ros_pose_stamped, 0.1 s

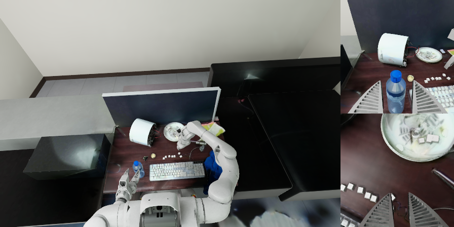R 562 -138 69, 18 10 -98, 47 -88 0, 32. L 311 203 256, 86 -8 -50, -9 -100 0, 61. Camera -127 -43 1339, 65 -2 -76, -5 -100 -3
right_pose: {position: {x: 0.5617, y: -0.1383, z: 0.0691}, orientation: {x: -0.964, y: -0.243, z: -0.101, w: 0.027}}
right_gripper: {position: 0.0324}
left_pose: {position: {x: 0.3115, y: 0.2028, z: 0.2564}, orientation: {x: 0.866, y: -0.038, z: 0.498, w: 0.023}}
left_gripper: {position: 0.0605}

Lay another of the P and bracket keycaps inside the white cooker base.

right_pose: {position: {x: 0.5235, y: -0.1350, z: 0.0641}, orientation: {x: -0.970, y: -0.235, z: -0.066, w: 0.016}}
right_gripper: {position: 0.0334}
left_pose: {position: {x: 0.3115, y: 0.2027, z: 0.2565}, orientation: {x: 0.866, y: -0.038, z: 0.499, w: 0.023}}
left_gripper: {position: 0.0618}
